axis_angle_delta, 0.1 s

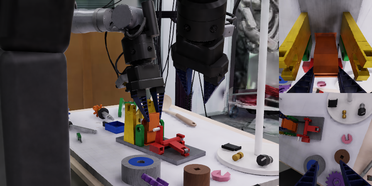R 249 -226 203, 33 42 -84, 40 -87 -28, 43. L 286 24 88, 5 -26 -96, 97 22 -1, 40. Camera -261 -909 385, 47 86 -21, 88 -48 0

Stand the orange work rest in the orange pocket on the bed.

right position: 0.0 0.0 0.0; rotation: 0.98 0.09 -0.17 0.1
left position: -0.1 -0.1 -0.4; rotation: 0.42 0.58 -0.69 0.1; gripper: 0.0
